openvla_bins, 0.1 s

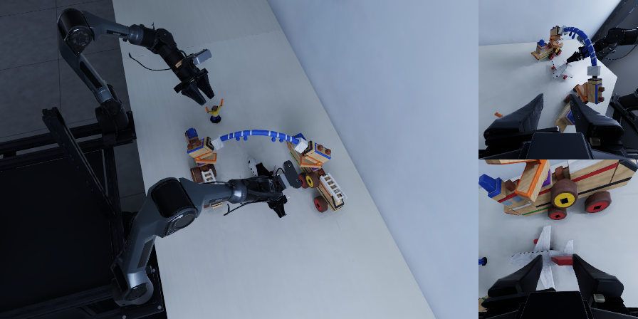R 111 92 1199, 28 9 96, 40 90 -19, 55. L -104 -195 1242, 63 77 13, -43 48 -76, 49. Camera 1129, 0 -56 -83

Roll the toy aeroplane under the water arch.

125 123 131 128 128 128 142 128 128 128 128 128 128 127
